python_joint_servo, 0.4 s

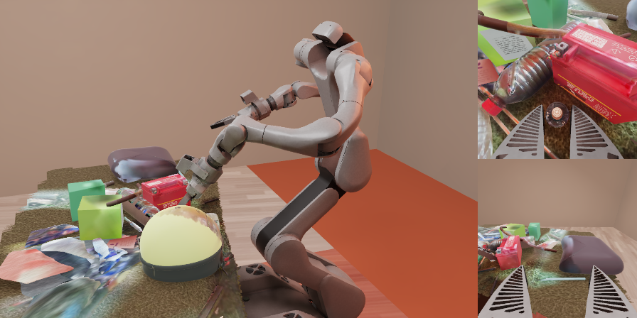R joints -144 4 9 -167 5 -25 7, 353 -256 199, 93 1 -37, 1 -100 0, 119. L joints 26 45 53 -99 -72 60 15, 623 93 30, 48 -32 -82, -56 -83 -1, 50. Camera 982 1680 816, -33 -88 -34, -94 35 0
right.servo_j([-2.510, 0.067, 0.161, -2.923, 0.091, -0.437, 0.131])
right.gripper.move(0.119)
left.servo_j([0.450, 0.790, 0.918, -1.726, -1.260, 1.041, 0.264])
left.gripper.move(0.050)

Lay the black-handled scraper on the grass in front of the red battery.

right.servo_j([-2.249, -0.119, 0.274, -2.915, 0.157, -0.761, 0.315])
right.gripper.move(0.093)
left.servo_j([0.465, 0.842, 0.866, -1.808, -1.338, 1.085, 0.316])
left.gripper.move(0.065)
